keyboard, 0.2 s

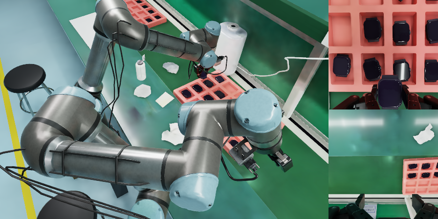R 294 594 331, 42 88 22, -49 2 87, 87. L 219 925 1007, -4 100 5, -84 0 -54, 47. Camera 1011, 0 78 63, 100 0 0

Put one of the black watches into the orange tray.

L> d37 f3 s40 k1 x41
